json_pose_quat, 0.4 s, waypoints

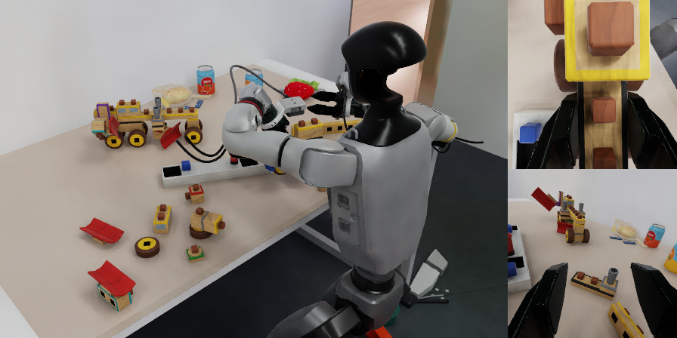R 369 -206 142, 82 57 -1, 56 -81 17, 54. L 275 -36 111, -24 -49 -84, -91 41 2, 31. Camera -525 738 754, 65 -54 -54, -64 -77 -1
{"right": {"position": [0.369, -0.206, 0.142], "rotation": [0.151, -0.658, -0.267, -0.688], "gripper": 0.054}, "left": {"position": [0.275, -0.036, 0.111], "rotation": [0.245, 0.524, -0.802, 0.147], "gripper": 0.031}}

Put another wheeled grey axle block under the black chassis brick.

{"right": {"position": [0.369, -0.209, 0.144], "rotation": [0.149, -0.659, -0.264, -0.688]}, "left": {"position": [0.279, -0.032, 0.071], "rotation": [0.221, 0.520, -0.814, 0.136], "gripper": 0.017}}
